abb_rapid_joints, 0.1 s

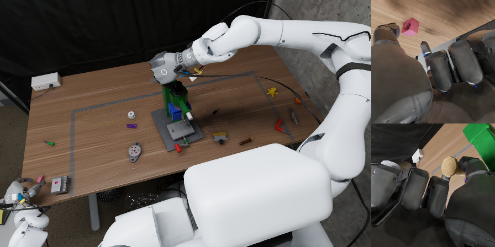R joints 57 -50 -97 -119 -51 35 16, 530 33 381, 82 -4 -57, -4 -100 1, 17, tips -59 -150 230, -57 -176 231, -30 -144 134, -9 -147 131, 10 -154 122. L joints 109 66 -19 -93 -21 12 27, 399 642 32, 47 -18 -86, 35 94 0, 41, tips -63 143 225, -64 196 226, -30 153 127, -9 155 124, 10 161 115. Camera -82 119 993, 52 -14 -84, -27 -96 0
T_ROB_R: MoveAbsJ [57.2,-50.3,-97.0,-119.0,-51.3,34.7,16.1], vmax, fine, tool0;
T_ROB_R: g_MoveTo 16.6;
T_ROB_R: Set_thumb [-58.8,-150.5,229.8];
T_ROB_R: Set_index [-56.9,-176.3,231.3];
T_ROB_R: Set_middle [-29.8,-144.3,134.0];
T_ROB_R: Set_ring [-9.1,-147.0,130.5];
T_ROB_R: Set_little [10.1,-153.5,122.3];
T_ROB_L: MoveAbsJ [108.7,66.4,-18.7,-93.2,-21.2,11.6,26.6], vmax, fine, tool0;
T_ROB_L: g_MoveTo 40.7;
T_ROB_L: Set_thumb [-63.2,143.1,224.7];
T_ROB_L: Set_index [-63.6,196.1,226.3];
T_ROB_L: Set_middle [-29.9,153.3,127.3];
T_ROB_L: Set_ring [-9.1,155.0,123.8];
T_ROB_L: Set_little [10.2,161.0,115.4];

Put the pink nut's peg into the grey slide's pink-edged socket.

T_ROB_R: MoveAbsJ [57.0,-50.2,-96.9,-119.0,-51.3,34.4,15.9], vmax, fine, tool0;
T_ROB_R: g_MoveTo 4.9;
T_ROB_R: Set_thumb [-59.0,-150.2,229.9];
T_ROB_L: MoveAbsJ [105.0,66.7,-15.0,-91.1,-21.2,10.8,26.7], vmax, fine, tool0;
T_ROB_L: g_MoveTo 40.3;
T_ROB_L: Set_index [-63.7,196.2,226.4];
T_ROB_L: Set_ring [-9.1,155.0,123.7];
